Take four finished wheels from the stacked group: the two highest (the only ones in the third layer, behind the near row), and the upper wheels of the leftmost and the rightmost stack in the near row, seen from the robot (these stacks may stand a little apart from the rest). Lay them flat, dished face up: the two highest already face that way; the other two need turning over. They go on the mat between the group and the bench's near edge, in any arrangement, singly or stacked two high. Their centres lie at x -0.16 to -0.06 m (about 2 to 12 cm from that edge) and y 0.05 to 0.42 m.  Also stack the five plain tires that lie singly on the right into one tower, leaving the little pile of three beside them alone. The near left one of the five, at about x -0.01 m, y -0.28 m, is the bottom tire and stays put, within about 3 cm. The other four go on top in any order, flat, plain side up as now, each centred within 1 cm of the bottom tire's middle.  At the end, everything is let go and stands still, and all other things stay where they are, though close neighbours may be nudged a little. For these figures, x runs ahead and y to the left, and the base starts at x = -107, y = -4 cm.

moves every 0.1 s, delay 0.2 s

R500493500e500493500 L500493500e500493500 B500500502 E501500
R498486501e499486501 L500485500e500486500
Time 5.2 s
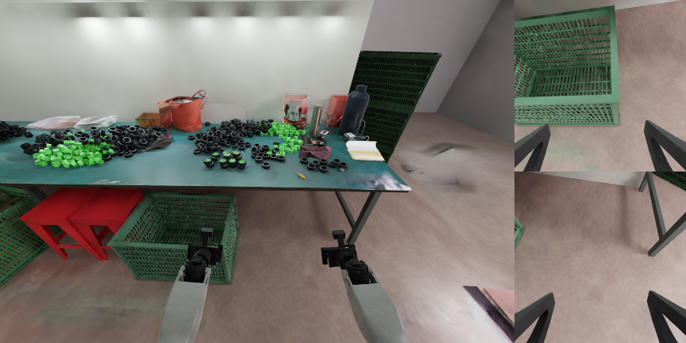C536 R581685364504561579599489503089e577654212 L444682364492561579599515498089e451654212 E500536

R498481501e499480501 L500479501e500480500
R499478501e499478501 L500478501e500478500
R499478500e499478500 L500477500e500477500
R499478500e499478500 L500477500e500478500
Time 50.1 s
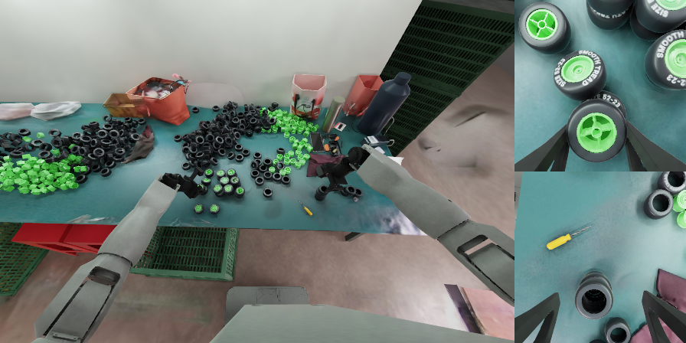C556 R575684354459591498484496599079e636617256 L427710360530589533575500434050e407631238 E500556

R468496485500502520500 L499487498
R466495487500502520500 L500478494498499495490
R467495488500502520500 L502470491497499491490
R468496489500502521500 L514470488494496483490
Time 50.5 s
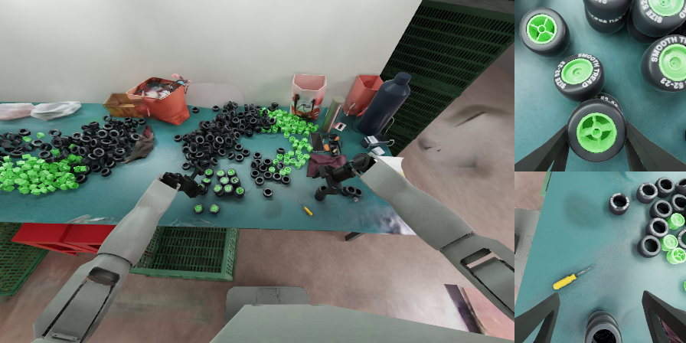C556 R565681350435576499490492599079e636621250 L428708360531589533575498434050e407631237 E500556

R467496489500502521500 L529472486491495477490
R467498488499502520500 L542477485489496473490
R467498488500502520500 L550481485489496472490
R467498490500503521495 L551483486489495471490
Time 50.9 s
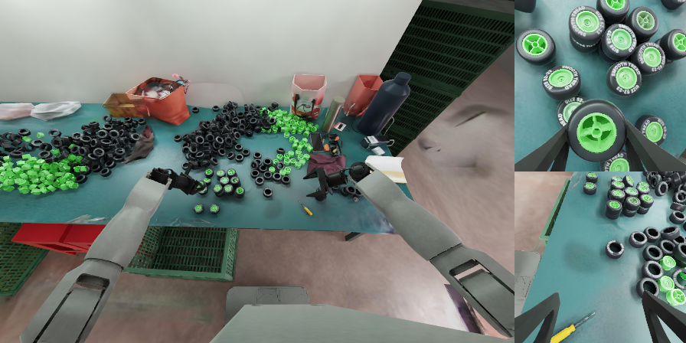C556 R552678346416554502495489599079e631628244 L434696356551581528575473440050e405631234 E500556

R467499490500503521495 L549484486489495471490
R466500490500502521500 L548485487490496472490
R465500490500502521500 L547486487489495472490
R466500492500502521500 L549486486489495472490e525513491
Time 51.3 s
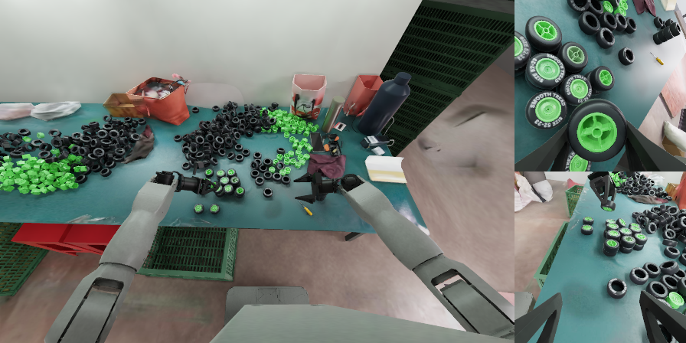C556 R539676343404527505502488599074e622635239 L455688351579558521560437450050e413636233 E500556

R466500492500503521500 L550486486489495471490e526513490
R466502493500503521500 L548487486489496472490
R466504492500502521500 L547487487489496472490
R466507495500502520500 L550485488489495471490
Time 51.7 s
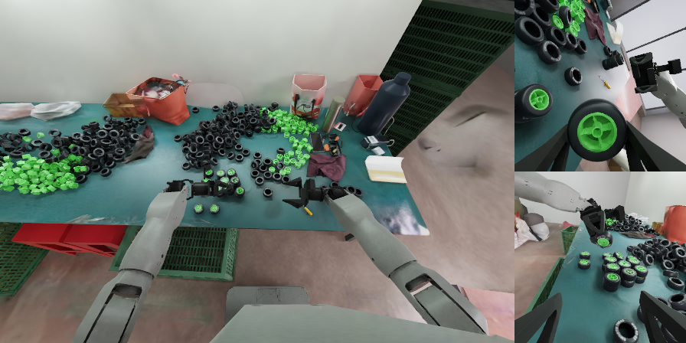C556 R527676340400498509509490599074e609642236 L473681347594526521532412464050e424642230 E500556

R467508499500503519500 L550486488489495471490e525509487
R471502502500502511500 L539490489491497476490e516505490
R475494505500501503500e475503503 L528494491493498483490
R485488507e485501502 L514494497495497489490
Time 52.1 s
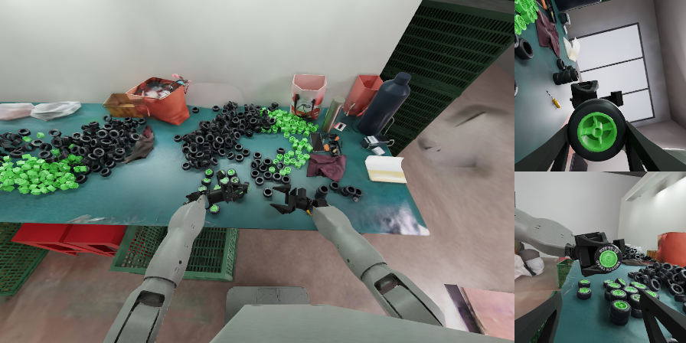C556 R514680337405473512514494599074e593647236 L493675343596490526496402479050e436647226 E500556

R494491507 L510493498497498492490e498499497
R496498501 L506497498498499496490e488496500
R496499500 L500499498499500498490
L493496502
